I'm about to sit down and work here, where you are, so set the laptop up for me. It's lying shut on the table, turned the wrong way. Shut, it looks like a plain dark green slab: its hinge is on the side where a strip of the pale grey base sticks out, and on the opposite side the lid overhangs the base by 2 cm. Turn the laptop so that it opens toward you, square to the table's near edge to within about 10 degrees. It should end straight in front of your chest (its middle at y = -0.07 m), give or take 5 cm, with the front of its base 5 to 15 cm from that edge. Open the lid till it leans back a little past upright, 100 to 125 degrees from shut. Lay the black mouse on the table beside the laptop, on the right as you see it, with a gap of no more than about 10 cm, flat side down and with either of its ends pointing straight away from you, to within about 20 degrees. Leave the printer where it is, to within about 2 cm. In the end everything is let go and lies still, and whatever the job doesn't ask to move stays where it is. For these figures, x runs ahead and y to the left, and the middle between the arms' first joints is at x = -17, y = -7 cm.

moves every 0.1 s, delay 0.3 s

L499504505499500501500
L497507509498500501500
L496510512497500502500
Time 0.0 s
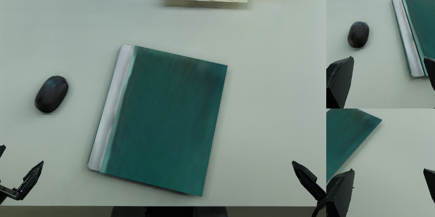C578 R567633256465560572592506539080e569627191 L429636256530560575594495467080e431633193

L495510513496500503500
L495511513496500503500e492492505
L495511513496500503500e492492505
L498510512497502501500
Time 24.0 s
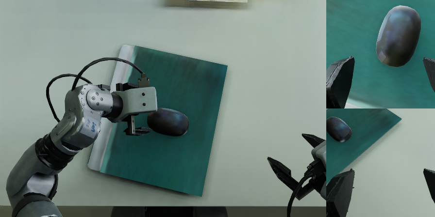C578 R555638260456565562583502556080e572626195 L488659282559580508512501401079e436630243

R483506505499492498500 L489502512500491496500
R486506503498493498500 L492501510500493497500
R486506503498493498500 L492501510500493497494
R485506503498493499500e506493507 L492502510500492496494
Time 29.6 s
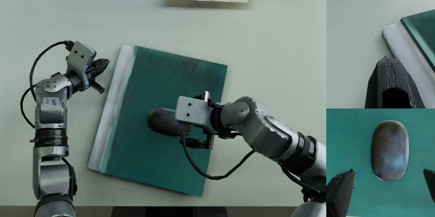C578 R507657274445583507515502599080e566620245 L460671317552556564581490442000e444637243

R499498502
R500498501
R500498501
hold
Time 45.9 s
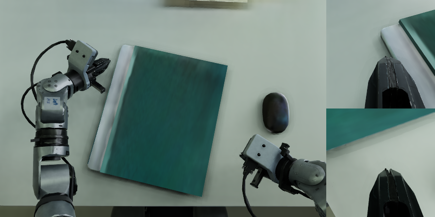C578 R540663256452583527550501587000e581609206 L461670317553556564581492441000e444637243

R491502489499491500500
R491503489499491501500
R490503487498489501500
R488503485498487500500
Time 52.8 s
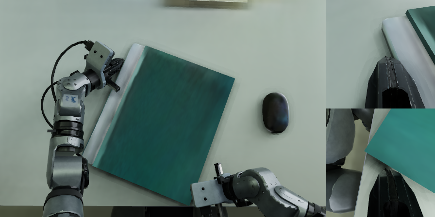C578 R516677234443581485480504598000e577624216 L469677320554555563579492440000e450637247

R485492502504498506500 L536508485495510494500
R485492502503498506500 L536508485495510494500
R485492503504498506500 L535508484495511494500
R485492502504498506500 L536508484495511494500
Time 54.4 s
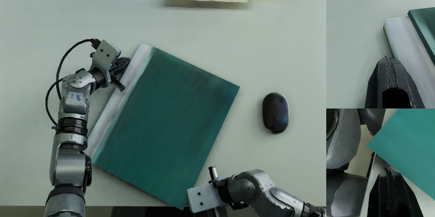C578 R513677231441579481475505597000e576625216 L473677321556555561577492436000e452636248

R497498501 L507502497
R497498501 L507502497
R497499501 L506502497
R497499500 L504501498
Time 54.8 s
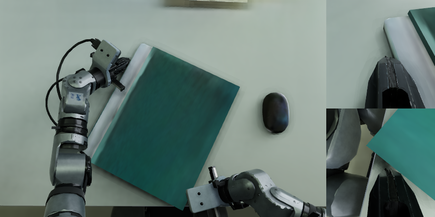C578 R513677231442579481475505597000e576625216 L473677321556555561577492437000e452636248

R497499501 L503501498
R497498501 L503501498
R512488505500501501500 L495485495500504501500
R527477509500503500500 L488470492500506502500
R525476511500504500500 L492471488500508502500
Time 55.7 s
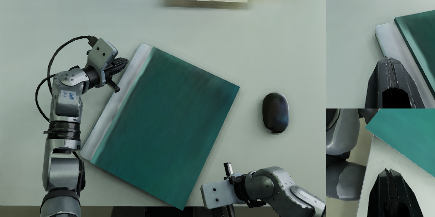C578 R521671235441580486480503598000e580616215 L473669316562557555570492429000e447637245

R510489509499505498500 L491491489502502503500
R509491508499505498500 L490492491502502503500
R508494511499505498500 L490494490502501502500
R507497514499505498500 L489496489501501502500
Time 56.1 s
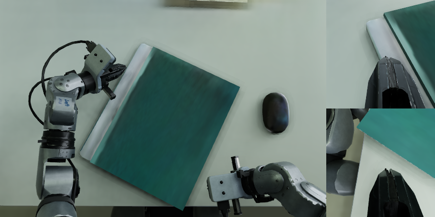C578 R524667239442581489485503599000e581612216 L472668311563558552566494425000e444639241

R507498517499505497500 L489496488501501502500
R508499517499505497500 L488495489502501503500
R508499516498506497500 L488495488502500503500
R509500516498506497500 L488495488502500503500
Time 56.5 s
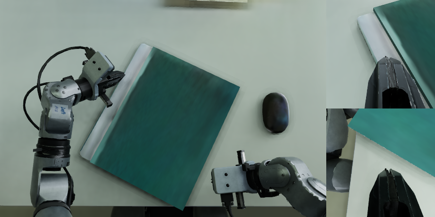C578 R525665243443582492490503599000e581611217 L471667306565559548563495422000e441640237

R508499517499506497500 L488495488502500502500
R507500513499504498500 L489496493
R507500512499505498500 L489496494502500502500
R507500514499505498500 L488496492502500503500
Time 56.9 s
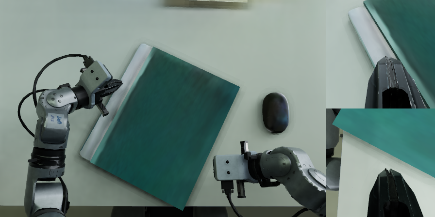C578 R527665249445583494496504600000e581612219 L470667300565560546559497420000e439640233

R507499517499506497500 L487497488502501503500
R508499518499506497500 L487496488503501503500
R509500517498506497500 L487495489503501503500
R508500517498506497500 L488495489503500503500
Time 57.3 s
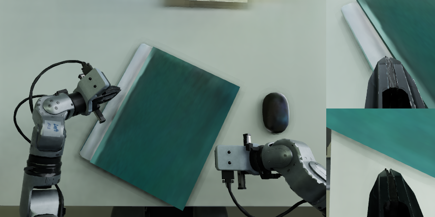C578 R528665254446584497500504600000e580613221 L469667295566561544557498418000e437640230

R508499517499506497500 L488495489502500503500
R508500512499505498500 L489496493502500502500
R508499513499505498500 L488496493502500502500
R507498516499505498500 L488497491502500503500
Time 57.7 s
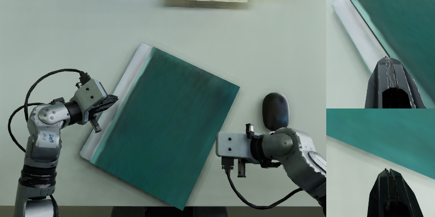C578 R529665259448585499506504600000e579615224 L468667290567562541553499415000e435640225

R507498518500505497500 L487497488502500503500
R509499518500506497500 L488496488503501503500
R510499518500506497500 L488496488503501503500
R510499520500506497500 L488495489503501503500
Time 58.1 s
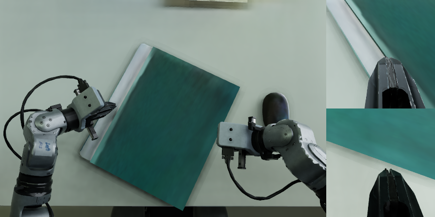C578 R530665264449586501511505599000e578616227 L467667285567563539550500414000e433640221

R510499520500506497500 L488496489502501503500
R508498515500505497500 L489496493502500503500
R509498515500505497500 L489497492502500503500
R509497518500506497500 L489497490502500504500
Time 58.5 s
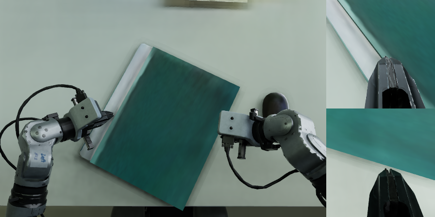C578 R531665269451587503516506599000e577616230 L465666280568564537547501412000e432639217

R509497521501506497500 L488498488502501504500
R510497520501506497500 L488497488503501504500
R510498520501506497500 L488497488502501503500
R510497521501507497500 L488496488502502503500
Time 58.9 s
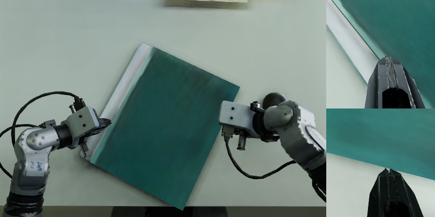C578 R533665274454589505521506598000e575617234 L464666274568565535543503410000e430638212

R510497521501507497500 L488496488502502504500
R509497516500505497500 L489497492502500504500
R509497516500505498500 L490497492503500503500
R509496518501506498500 L490498490502501503500
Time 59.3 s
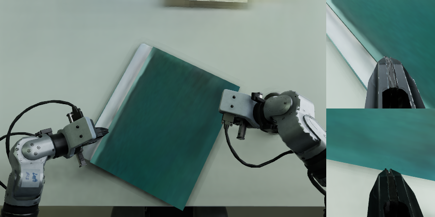C578 R534665279456590507526505596000e574617237 L463666269568566532540504408000e429637208

R509495521501507497500 L489499487502502504500
R509495521501506497500 L489498487502502504500
R510496521501506497500 L489498487502502504500
R510496520501507497500 L489498488502501504500
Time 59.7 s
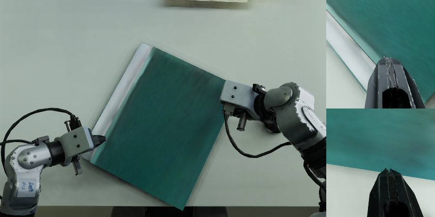C578 R535665284459591509531505595000e572617240 L462666265568567531537505407000e429635204

R509495521501507497500 L489498488502501504500
R509495516501505498500 L490498492502501504500
R509495516501505498500 L490498491502501504500
R509494518501505498500 L490499489501501504500
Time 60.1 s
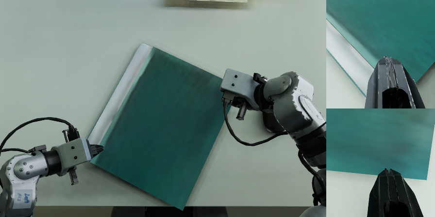C578 R536665290462592511536504593000e569617244 L460666259568568528533506406000e429633199

R508493522502506498500 L489499486501501504500
R509495520501506498500 L489499487502502504500
R509495519501506498500 L490499488502502504500
R509494517501506498500 L490500490502501504500
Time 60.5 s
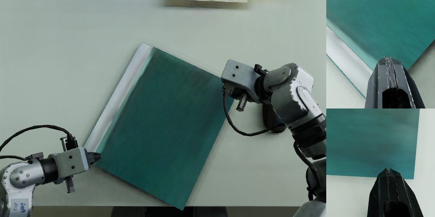C578 R538665295465593512540503591000e566616247 L459665255568569526530507405000e429632196

R508494516501505498500 L490500491501500504500
R508494515501504498500 L490500491501500503500
R507494514502504499500 L491500492501501503500
R507494511502504499500 L492500494501500503500e496489494
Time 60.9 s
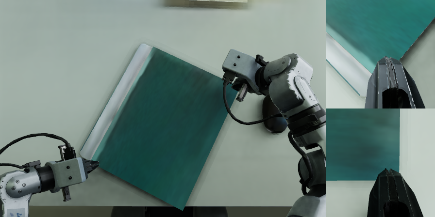C578 R539665300467593514545503589000e563616250 L458665251567570525526509404000e430630192

R505496509502503499500 L492503496500499503500e495489496
R504497509 L492505497
R504498509 L494506498
R504498509 L493507497
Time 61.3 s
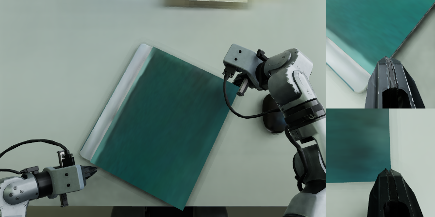C578 R540666302469594515548502588000e561616252 L458665248567571524523510403000e430629190

R504498508501502499500 L493507497499499502500
R504497507 L492507496499499503500
R504497507 L493506496499499503500
R504497507 L493506497500499503500
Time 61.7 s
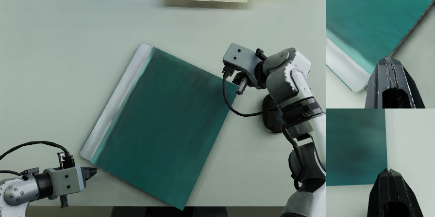C578 R540667303469594515548502588000e560616253 L458666247567570524523511403000e430628190

R504497508502502500500 L493506497
R504497508502502500500 L493507497
R504496508 L493506497
R504496508 L493506497
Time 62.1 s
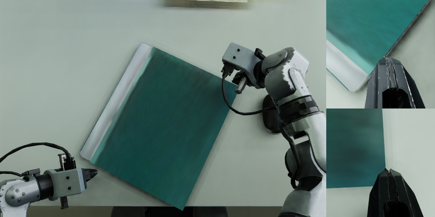C578 R541669304470594515549502587000e558616253 L457668247567571523522511403000e430628190

R504496507502502499500 L492506496
R503497507 L492507496
R503497507 L493507496
R503497506 L493506497
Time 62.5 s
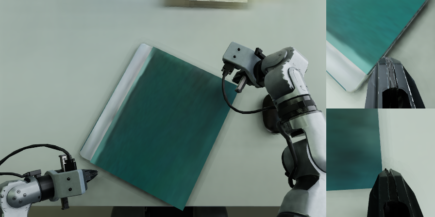C578 R541670305470594515550502587000e557617254 L457669246567571523522511403000e430628189

R504495506 L493504498
R503494505 L493503498
R503493505 L493502498
R503493505 L494502498
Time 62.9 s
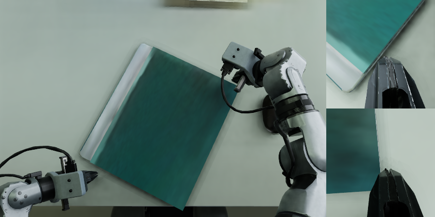C578 R541671305470594516550501586000e557617254 L457670246567571523522511403000e431629189

R503493505 L493502498
R503495503 L494501500
R501497501 L496500500
R500498501 L498500500
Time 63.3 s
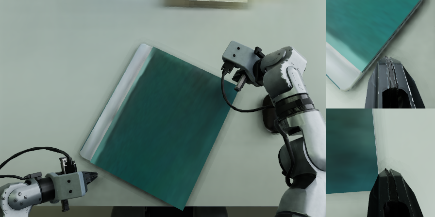C578 R541670306471594517551500586000e556617255 L457671245566571523523511403000e431628188

hold
hold
hold
hold
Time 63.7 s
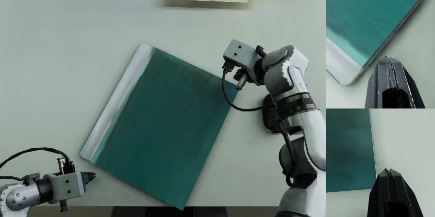C578 R542670306471594517551500586000e556617255 L456671245565572524523511403000e431628188

hold
R501506500 L499504500
R501513500499501500500 L499510501
R501514499 L501511501
R501516498 L503513501500501500500
R502517498 L503514501
R501517497499500499500 L503513502
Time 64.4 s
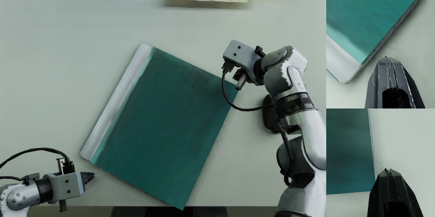C578 R542672306471594517552501586000e555617255 L455673245565573524523511403000e431629189

R499513492 L507510506
R496510488 L510507511
R491509486497499501500 L510503513502499498500
R487511483493499504500 L508499512503498497500
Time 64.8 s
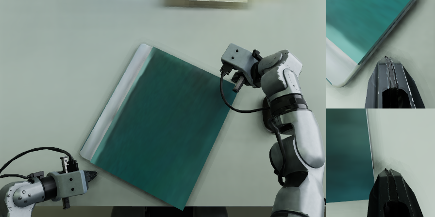C578 R542677306472594517552500586000e554619255 L456677246564573523522511403000e431631191

R487512483492499505500 L506498509503498497500
R483514479490498507500 L507494512505497496500
R480517474488497508500 L507491516508496496500
R481517474487497508500 L507490517508496496500
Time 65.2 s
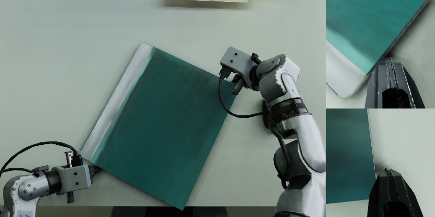C578 R542677306474595520552497585000e555620254 L457677249565572523522512403000e431632192

R485515470486495507500 L503490521506499496500
R487513465485492507500 L499490526505501497500
R487512463485491507500 L498490528505502497500
R488512463485491507500 L498490529504502497500
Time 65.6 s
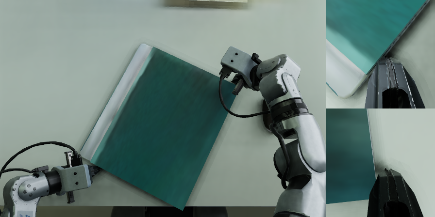C578 R542677306473594519552498585000e556620253 L457677249565572523522511403000e431633194

R488511465486491507500 L501491527503503497500
R488511466486491507500 L502491526503502497500
R487510466486491509500 L504491526503501497500
R488511464486491510500 L504491529503500498500
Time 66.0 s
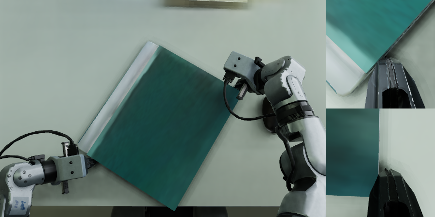C578 R544677300471595511547504588000e558619252 L454677254565574517518507402000e429634200

R486511463486490511500 L503491531504499498500
R486510464487490512500 L504491531505499499500
R484509464487489514500 L505491531504499499500e495496523
R482508465487490515500 L506491530504499499500e495495522
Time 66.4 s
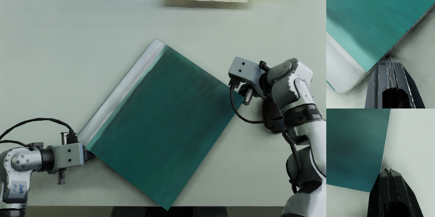C578 R546676296468595505542509590000e561619250 L452677258565575511515502401000e427633207

R482507466488490515500 L509491529504498498500
R483507466490490515500 L511491530504498498500
R482506466490490514500 L511491531505498498500
R480505467491490514500 L511491531505498499500
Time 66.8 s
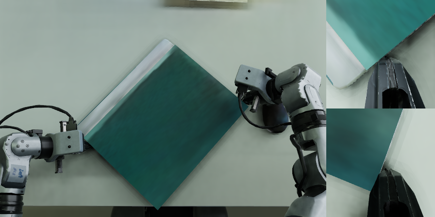C578 R548677291462592499536515592000e564620248 L450677263561579507515498401000e426632214

R479505467492490514500 L511490530505498499500
R478505468493490514500 L512490530506498499500
R477505468494490512500 L513490529506498499500e501496520
R477505468496490511500 L515490528505499499500e502496520
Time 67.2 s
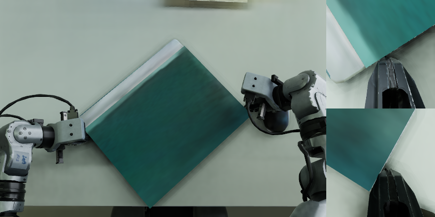C578 R549677286455589496530520593000e567620245 L450677269558581507519495402000e426632219

R476504470496491510500 L517490527504498497500
R475504470497491510500e508500488 L518490527504497496500
R475503470497491510500e508499488 L519490528505497496500
R474503470497491511500 L519490527505498497500
